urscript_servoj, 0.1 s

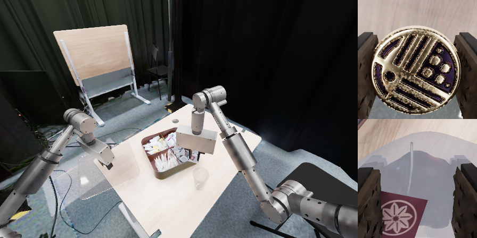R joints 149 -117 -83 -76 -1 122 48, 508 -67 135, 5 -1 -100, -30 -95 0, 26. L joints 59 101 -84 -100 -19 115 -3, 516 333 80, 8 -6 -99, -52 -86 1, 33. Torso joints 57. Base. Camera 80 1 675, 80 0 -61, 0 -100 0
servoj([2.5955, -2.0443, -1.4567, -1.3255, -0.0152, 2.1223, 0.8376]) # right
rq_move(171) # right
servoj([1.0327, 1.7594, -1.4627, -1.7427, -0.3355, 2.0008, -0.0568]) # left
rq_move(147) # left
set_torso([0.057])
set_base([0.000, 0.000, 0.0000])

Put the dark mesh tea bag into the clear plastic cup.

servoj([2.5575, -2.0481, -1.4726, -1.3893, -0.0163, 2.1556, 0.8361]) # right
rq_move(208) # right
rq_move(255) # left
set_base([0.000, 0.000, -0.0003])
